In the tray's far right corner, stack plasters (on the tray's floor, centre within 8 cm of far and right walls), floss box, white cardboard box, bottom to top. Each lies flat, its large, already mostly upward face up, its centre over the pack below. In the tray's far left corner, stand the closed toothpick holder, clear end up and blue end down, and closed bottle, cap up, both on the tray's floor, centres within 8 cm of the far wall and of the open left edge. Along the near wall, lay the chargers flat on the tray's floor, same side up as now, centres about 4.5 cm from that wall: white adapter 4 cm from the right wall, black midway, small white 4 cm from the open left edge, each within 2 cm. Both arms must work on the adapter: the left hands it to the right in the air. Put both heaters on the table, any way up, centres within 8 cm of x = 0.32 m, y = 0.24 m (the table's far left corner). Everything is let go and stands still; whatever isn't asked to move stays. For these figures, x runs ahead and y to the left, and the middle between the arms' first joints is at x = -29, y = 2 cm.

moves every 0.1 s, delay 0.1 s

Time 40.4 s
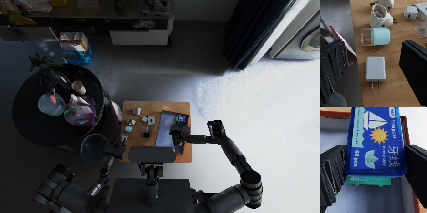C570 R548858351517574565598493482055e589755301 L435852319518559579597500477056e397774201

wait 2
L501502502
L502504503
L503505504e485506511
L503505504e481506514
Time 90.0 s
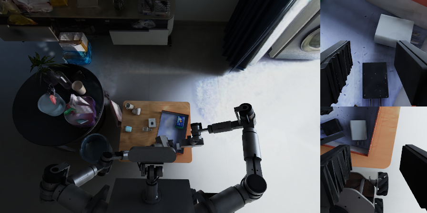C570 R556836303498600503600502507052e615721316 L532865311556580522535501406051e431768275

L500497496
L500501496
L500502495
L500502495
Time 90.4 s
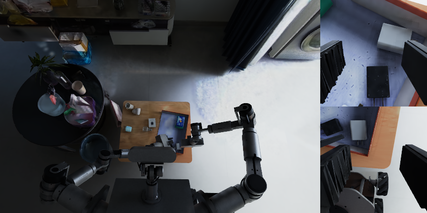C570 R556836303498600503600502507052e615721316 L532862312556580522535501406061e429769277

L500502495
L500502495
L500501497
hold
hold
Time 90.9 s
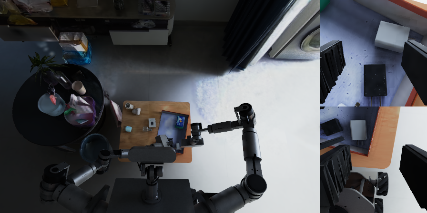C570 R556836303498600503600502507052e615721316 L532863311556580521535500406061e429769277

hold
hold
L501499501501501500500e501499501
L504494507502501499500e501497505
L509487512504502497500e501494510
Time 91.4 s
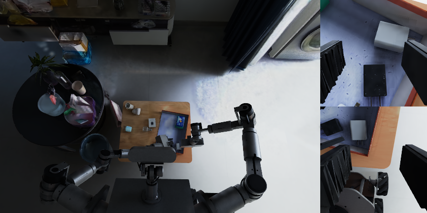C570 R556836303498600503600502507052e615721316 L533862311557580521534501406061e429768278

L514482516506504495500e501491514
L515479518507506495500e501488518
L513478517507508495500e500486521
L510480514506509496500e500483523
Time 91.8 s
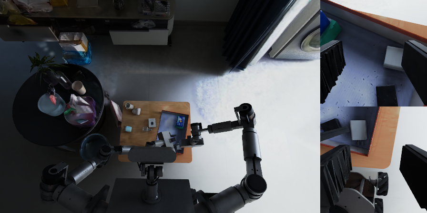C570 R556836303498600503600502507052e615721316 L539854317564573523528506404061e430764284

L504486512505510498500e500481524
L496492509503511500500e499479525
L485500508501511504500e498478525
L473508510500511507500e498476525
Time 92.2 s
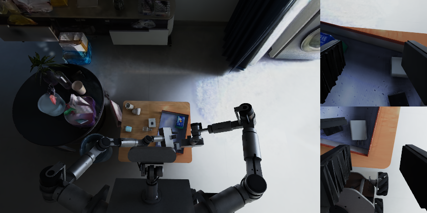C570 R556836303498600503600502507052e615721316 L539849320569571516514509401061e429756294

L460515512498509511500e496477523
L448521515496506514500e495477522
L437522521497504517500e494478520
L429521524497501518500e492478519
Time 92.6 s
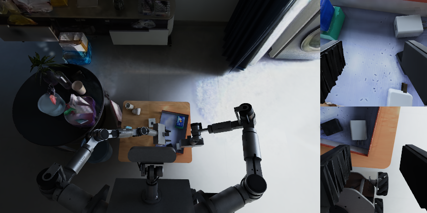C570 R556836303498600503600502507052e615721316 L521856325557582505502505400061e428746304

L425517526497499518500e493479517
L426513526497497518500e493480515
L432509525498496516500e494483512
L442505521499495514500e495487509
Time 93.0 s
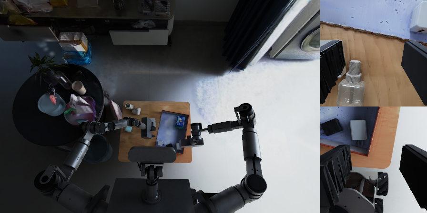C570 R556836303498600503600502507052e615721316 L491864335534594501503500400061e425738311

L455502516499496511500e496490507
L474500510500498506500e498494504
L491500504e499498502
hold
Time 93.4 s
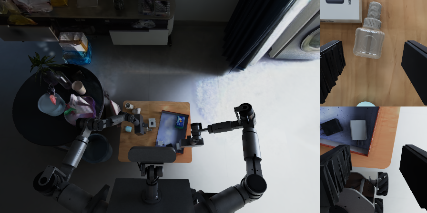C570 R556836303498600503600502507052e615721316 L475865340521598502508500400061e424734313

hold
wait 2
L500505502
L499510505
L499512502
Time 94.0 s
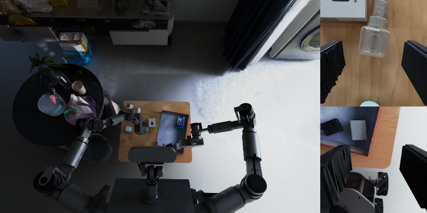C570 R556836303498600503600502507052e615721316 L475866342521598502509501400061e424736312

L500512499
L500511499
L500511499
L500511499
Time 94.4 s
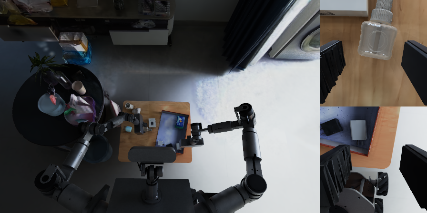C570 R556836303498600503600502507052e615721316 L474870343521598502509501400061e424743309

L500511499
L500511499
L500512498
L500507499500501500460
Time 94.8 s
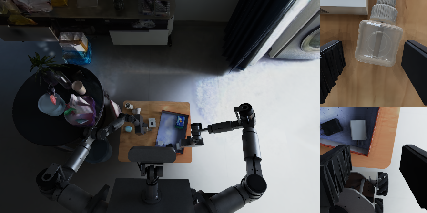C570 R556836303498600503600502507052e615721316 L475874343521598502509500400061e425749304

L500503498500501500460
L500501500500500500460
L500500500500500500460
L499500500500500500460
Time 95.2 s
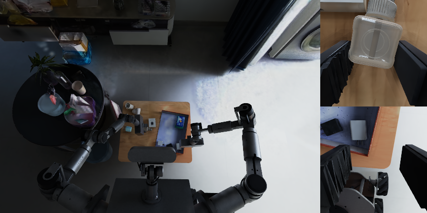C570 R556836303498600503600502507052e615721316 L475876343521598502509500400044e425752302

L500489500
L501479502
L504472502500497495490
L504473499500493490490
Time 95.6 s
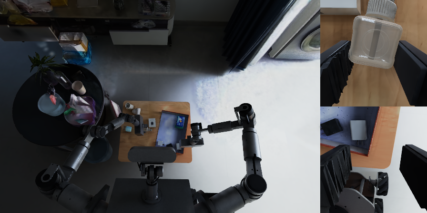C570 R556836303498600503600502507052e615721316 L475871342522598502509500400044e423744308

L505477493500490487490
L506480491500489487490
L507482489499489487490
L507483490499488486490
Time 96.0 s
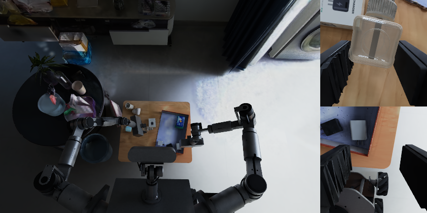C570 R556836303498600503600502507052e615721316 L477862339538592506523497403043e408736316

L506484489499488486490
L506485488499489486490
L507485488499489486490
L505485488499488486490
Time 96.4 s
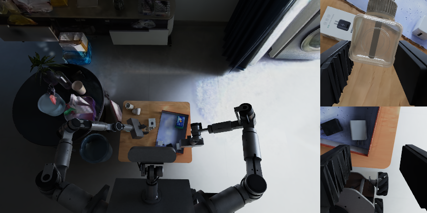C570 R556836303498600503600502507052e615721316 L481854335555582514537490408043e390742313

L505486487499489486490
L505486487499489486490
L506486486499488487490
L505487486499488487490
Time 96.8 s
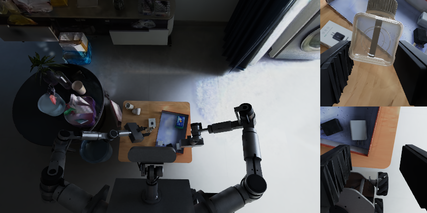C570 R556836303498600503600502507052e615721316 L483848331568569524549481415043e374756299

L504489488499490488490
L504491489499492489490
L502495495500495494490
L499500498
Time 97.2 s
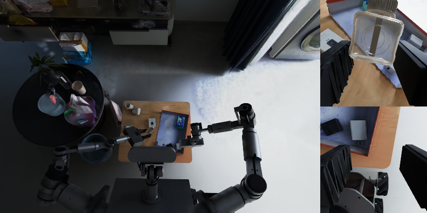C570 R556836303498600503600502507052e615721316 L485843326575558532556471422043e368768281

hold
hold
hold
R493502500500500502500e500504499
R473506500501499508500e499513497
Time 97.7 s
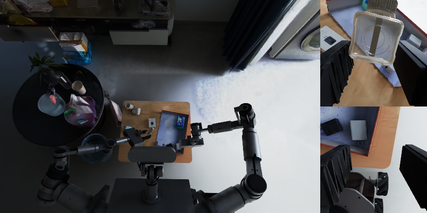C570 R556836303498600503600502507052e615722315 L485843325575558533556471423043e368769278

R449508501502499516500e499525493
R430508502504499522500e500535488
R420504505505499526500e500542483
R419499510506500528500e503546478
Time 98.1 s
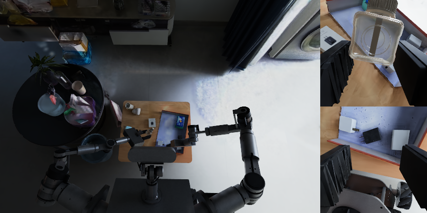C570 R531838305472596508596527510052e615733312 L485843325575558533556471423043e368769278

R428494517508503528500e504546474
R442491521509504526500e506544470
R459491524510504522500e507540468
R475493525510505517500e508534469
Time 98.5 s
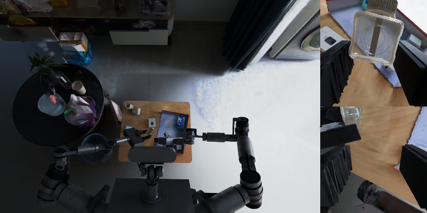C570 R502834315437574522578562514052e616751301 L485843325575558533556471423043e368769278

R487495522509504513500e507527472
R495498517507503509500e506519478
R500501510504502504500e504511487
R501501503e502504495
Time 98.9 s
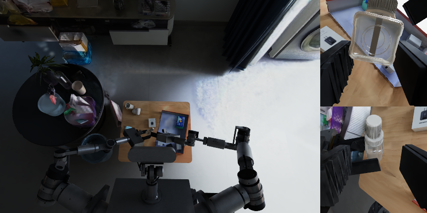C570 R497832324427559534567572519052e619761291 L485843325575558533556471423043e368769278

hold
hold
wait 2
R498499503502501500500
R496499506503501499500
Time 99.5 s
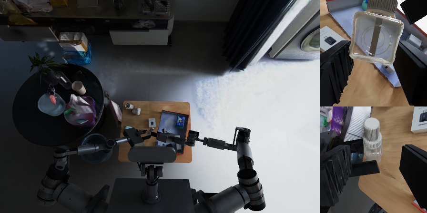C570 R497832325427558535567572519052e619762290 L485843325575558533556471423043e368769278

R494499505503501498500
R494497506504501498500
R493501505
R492505504
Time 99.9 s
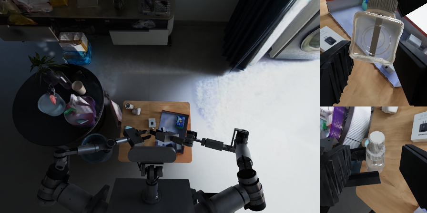C570 R495832327429558539569569522052e616764289 L485843325575558533556471423043e368769278

R491507504
R491506504
R491506504
R492506504
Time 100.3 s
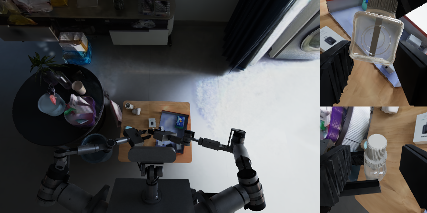C570 R492834330429558540569569522052e612765289 L485843325575558533556471423043e368769278

R491506504
R491507504
R492506504
R492506504
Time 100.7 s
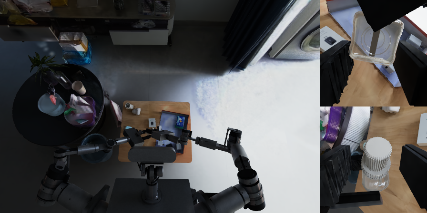C570 R488837331429558540569569522052e607766289 L485843325575558533556471423043e368769278

R495504502500500500460
R498500500500500500460
R500500500499500500474
R500500500500500500475
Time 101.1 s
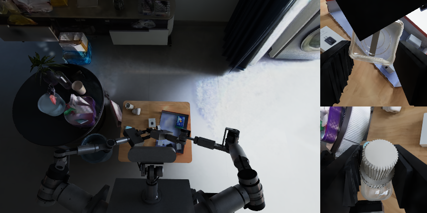C570 R486838332429558540569569522027e605766290 L486843325575558533556471423043e368769278

R500500500500500500475
R500500500500500500475
L500500500500500500514
L500499500500500500512
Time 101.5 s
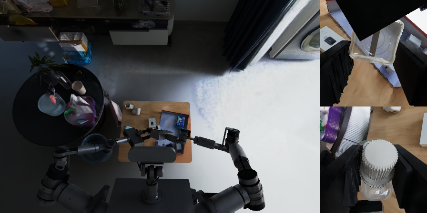C570 R486838332429558540569569522027e605766290 L486843325575558533556471423045e368769278

R500494501 L493495497500500500507
R501488503 L487490495
R504483508 L489482496
R507480513 L493476497
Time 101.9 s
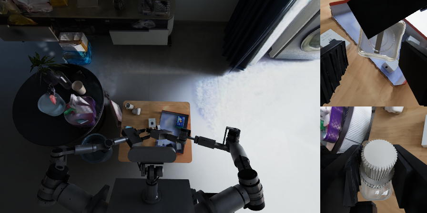C570 R487835332429558539569569522026e606764291 L483840325575557533556471422055e364767280

R504483509 L497480499500500500460
R501488503 L499487501500500500460
R500494500 L500495500500500500484
hold
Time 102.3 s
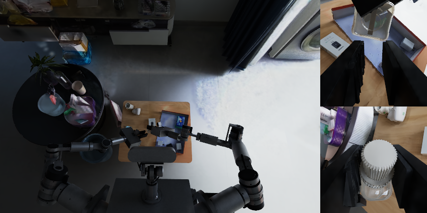C570 R488829335429558540569569522026e609761295 L481833324575557533556471423017e360761285

hold
hold
hold
R501503505502500499490e498501499
R503509518507500497490e494503498
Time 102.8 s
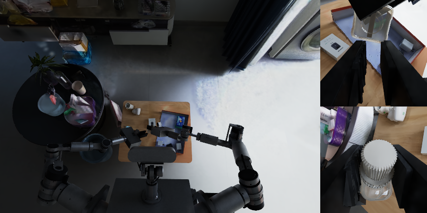C570 R488829335429558540569569522026e608761294 L482832324575557533556471422015e360761285

R507517532512500494490e490505497
R512525541517499490490e485506496
R518531544520497486490e482506495
R522535542521495483490e481507494
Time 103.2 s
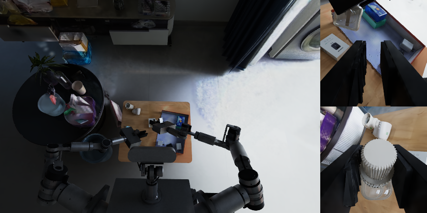C570 R493838350436557551576553536026e604763293 L482832324575557533556471423014e360761285

R526538537520494481490e479507493
R527540527517492480490e479506493
R527538518514492481490e481505493
R524533510511492483490e483504494
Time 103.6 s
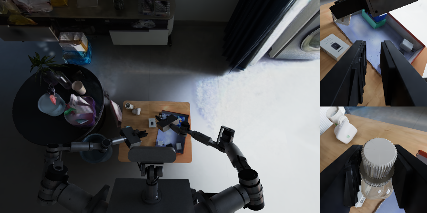C570 R505854364447559561582517555026e596766291 L482832324575557533556471423014e360761285

R518526504507493486490e487503495
R511516501503496492490e492502497
R504506500e497501499
hold
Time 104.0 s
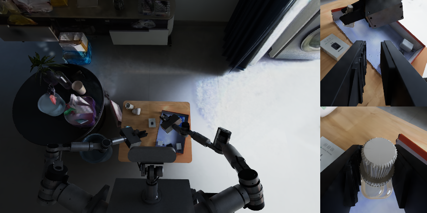C570 R512863366452562562578498563026e591767289 L482832324575557533556471423014e360761285

hold
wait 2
R498503499500500499490
R496505498500501498490
R496508499
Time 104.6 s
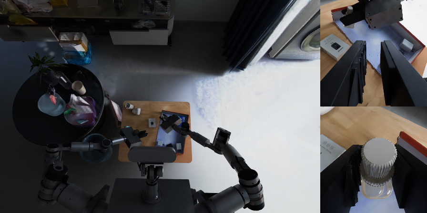C570 R511864365452563562578498562026e590767289 L482832324575557533556471423014e360761285

R498510500
R501510499
R500507499
R500503499500500500514
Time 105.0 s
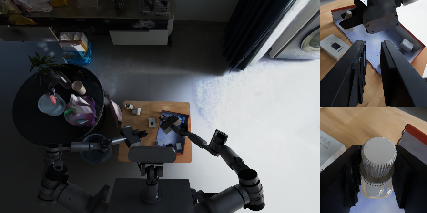C570 R511868365453563562578497562026e584768286 L482832324575557533556471423014e360761285

R500501500500500500513
R500500500500500500507
hold
hold
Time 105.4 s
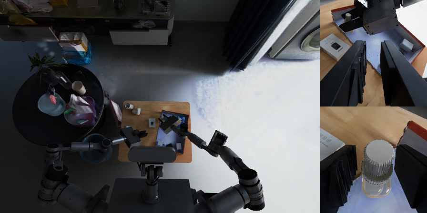C570 R510868365453563562578498562040e583768286 L482832324575557533556471423014e361761285

hold
R500495501 L501504505500499502500
R499490501 L502508509500497503500
R499489501 L504508511500497503500
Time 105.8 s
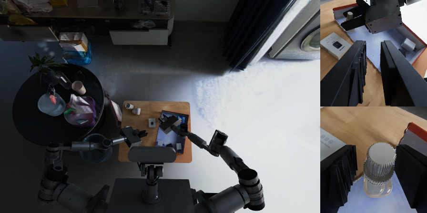C570 R510867365453563562578498562040e585768286 L481834326573559534558472424014e362761287

R500490501 L504508510499498503500
R500491501 L504508511500498503500
R500492500 L504509511500497503500
R500493500 L504509510500497504500
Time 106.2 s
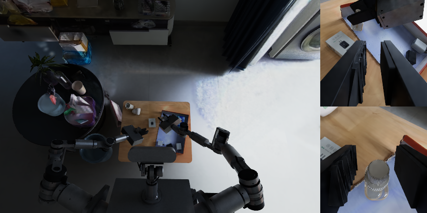C570 R510863365453563562578497562040e590766289 L482838330569562537563474426014e366760291

R500493500 L504508510500497504500
R500492500 L504508510500498503500
R501493500 L503507508500498502500
R501492500 L503507508500498503500
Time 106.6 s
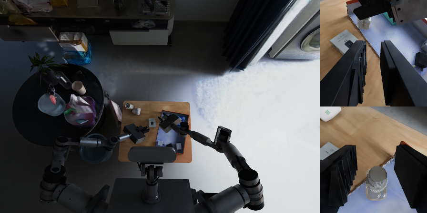C570 R510860365453563562578498562040e593765291 L484842334564566540567478429014e372760294

R500490499 L503509509500498503500
R500489499 L504508511500497503500
R500490500 L503509511500497503500
R500490500 L504508510500498503500
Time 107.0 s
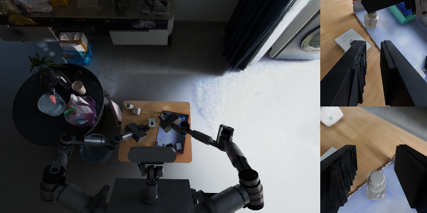C570 R510855365453563562578498562040e596764293 L485845338559569542571480432014e377760296

R500489499 L503509510500497504500
R501491499 L504507508500498503500
R502492498 L504507508500498502500
R504492497 L503509510500497503500
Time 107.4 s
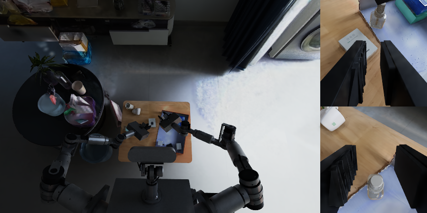C570 R510851365453563562578498562040e599762295 L486849342554572544574484435014e383760298

R505491497 L504509510500498503500
R505491497 L504508510500498503500
R505491496 L503509510500497503500
R505491496 L504509510500497503500
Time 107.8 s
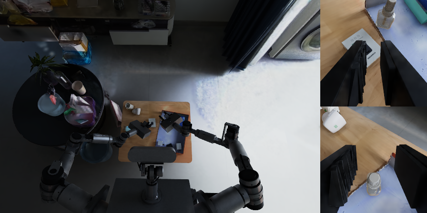C570 R512847364453563562578498562040e604761296 L487853346549574546577487438014e390760299

R504493497 L504507508500498503500
R503494497 L504507508500498503500
R504493497 L503508510500498503500
R504493497 L503508510500498503500
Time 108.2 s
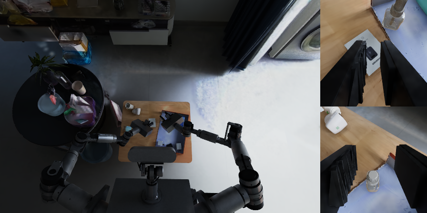C570 R513844362453563562578497562040e607760296 L488857350544576547580491441014e397760300

R504494497 L503508509500497503500
R503494497 L504507508500498503500
R503495497 L504506507500499503500
R503496497 L503506507500498502500
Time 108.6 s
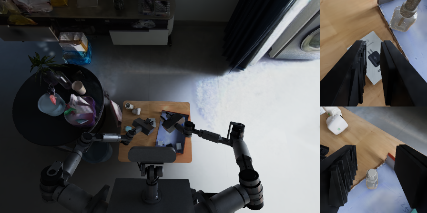C570 R515842361453563562578497562040e610759297 L489860354539578549583494444014e404760300

R503496498 L502505506500498502500
R502497499 L501504504
R502497498 L502503504
R502496498 L502504504500499501500
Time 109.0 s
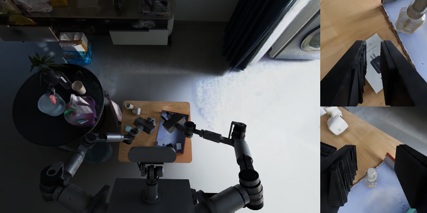C570 R516840361453563562578497562040e612758297 L490862356536579549584496446014e409760299

R502496498 L501504504500498502500
R502497498 L502503503
R502498498 L502502503
R502498499 L501502503500499501500
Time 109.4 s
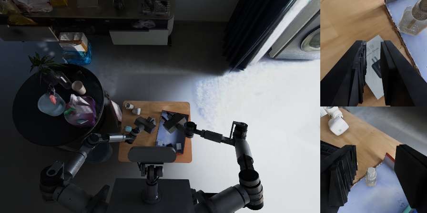C570 R516838360453563562578497562040e614757297 L491864358534580550585497447014e413760298

R501498499 L501503503
R501498498 L502502503500500501500
R502498498 L500502503
R502498499 L501502502500499501500
